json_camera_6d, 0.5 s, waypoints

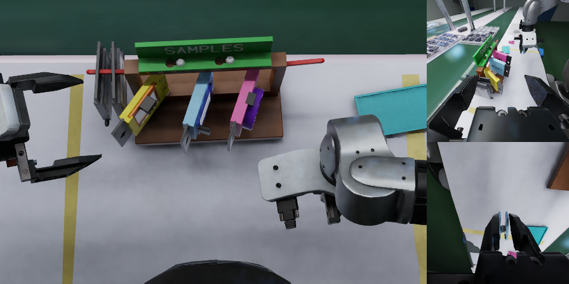R 141 60 779, 1 31 95, -13 -94 30, 15. L -141 -23 683, 89 -17 41, 27 94 -19, 82. Camera 847, -1 -22 -98
{"right": {"position": [0.141, 0.060, 0.779], "rotation": [-0.991, 0.129, -0.026, -0.130, -0.944, 0.304], "gripper": 0.015}, "left": {"position": [-0.141, -0.023, 0.683], "rotation": [0.355, -0.278, -0.892, 0.270, 0.944, -0.187], "gripper": 0.082}}

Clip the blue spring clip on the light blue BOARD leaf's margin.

{"right": {"position": [0.065, 0.064, 0.773], "rotation": [-0.848, 0.513, -0.129, -0.529, -0.813, 0.242], "gripper": 0.000}, "left": {"position": [-0.156, -0.006, 0.684], "rotation": [0.297, -0.297, -0.907, 0.317, 0.927, -0.200], "gripper": 0.082}}
